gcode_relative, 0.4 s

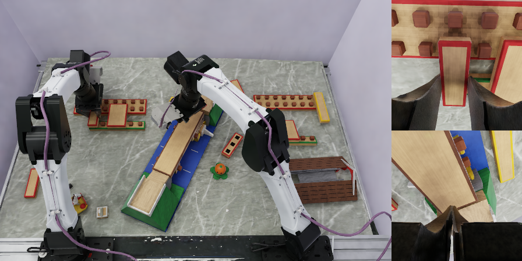R 404 -13 122, 8 17 -98, 73 67 17, 0. L 457 321 36, 27 -1 -96, 0 -100 1, 31. Camera -189 9 974, 52 -4 -85, -2 -100 3

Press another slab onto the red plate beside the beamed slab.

T2 G91 G1 X-3.7 Y0.0 Z-13.4 A0.2 B1.6 C-0.3 S0.0
